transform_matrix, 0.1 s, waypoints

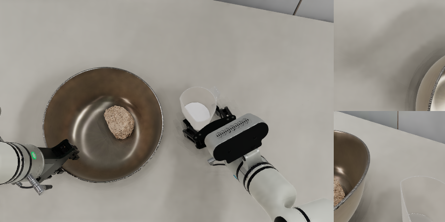R 455 -4 25, 59 52 -62, 66 -75 0, 59. L 306 223 78, 25 -15 -96, 75 -59 29, 32. Camera 167 6 921, 31 7 -95, 21 -98 0
right matrix: 0.461 0.664 0.589 0.455 0.411 -0.747 0.522 -0.004 0.787 0.001 -0.617 0.025; gripper: 0.059
left matrix: 0.611 0.753 0.247 0.306 0.791 -0.592 -0.154 0.223 0.030 0.289 -0.957 0.078; gripper: 0.032

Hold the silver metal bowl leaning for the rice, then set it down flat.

right matrix: 0.448 0.670 0.591 0.455 0.411 -0.742 0.530 -0.004 0.794 0.006 -0.608 0.025; gripper: 0.060
left matrix: 0.609 0.755 0.243 0.305 0.793 -0.591 -0.152 0.224 0.029 0.285 -0.958 0.077
